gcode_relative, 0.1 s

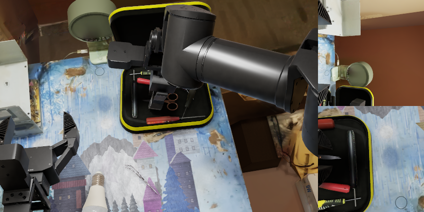R 532 -11 29, -2 19 -98, 96 -28 -8, 28. L 477 222 216, 95 -15 -27, -15 -99 0, 94. Camera 161 74 863, 39 -10 -92, -25 -97 0

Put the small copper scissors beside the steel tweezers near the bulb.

T1 G91 G1 X0.0 Y0.0 Z0.0 A0.0 B0.0 C0.0 S0.0
